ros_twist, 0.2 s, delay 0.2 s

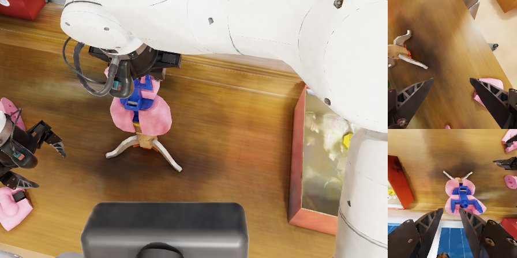R 410 70 331, 28 -7 -96, 18 98 -2, 38. L 312 314 113, -5 -26 -96, -78 61 -13, 82. Camera 0 -25 854, 49 2 -87, 2 -100 -1

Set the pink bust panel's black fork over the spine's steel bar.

right_twist: {linear: {x: 0.000, y: 0.000, z: 0.000}, angular: {x: 0.00, y: 0.00, z: 0.00}}
right_gripper: {position: 0.038}
left_twist: {linear: {x: -0.039, y: 0.041, z: -0.022}, angular: {x: 0.21, y: -0.16, z: -0.12}}
left_gripper: {position: 0.082}
